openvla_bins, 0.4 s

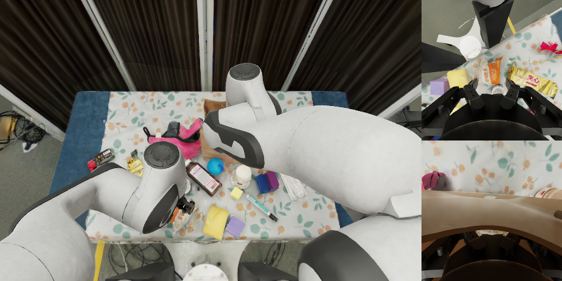R 98 5 824, 7 50 87, 99 4 -10, 76. L -114 197 746, -6 52 85, -87 -45 22, 70. Camera 883, -1 -39 -92

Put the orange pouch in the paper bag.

128 128 128 127 128 128 255 128 128 128 128 129 128 210
